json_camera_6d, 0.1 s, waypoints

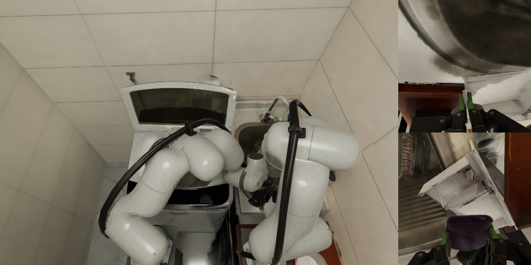R 413 339 1169, -32 52 80, -12 81 -57, 58. L 328 398 1193, 21 85 48, 93 -33 18, 6. Camera 1270, -1 -52 -85
{"right": {"position": [0.413, 0.339, 1.169], "rotation": [0.941, 0.277, 0.196, -0.120, 0.811, -0.573], "gripper": 0.058}, "left": {"position": [0.328, 0.398, 1.193], "rotation": [-0.316, -0.409, 0.856, 0.926, -0.328, 0.185], "gripper": 0.006}}

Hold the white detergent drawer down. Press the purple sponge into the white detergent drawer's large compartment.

{"right": {"position": [0.439, 0.284, 1.199], "rotation": [0.944, 0.266, 0.196, -0.110, 0.813, -0.572], "gripper": 0.021}, "left": {"position": [0.247, 0.415, 1.172], "rotation": [-0.115, -0.457, 0.882, 0.989, -0.139, 0.057], "gripper": 0.000}}
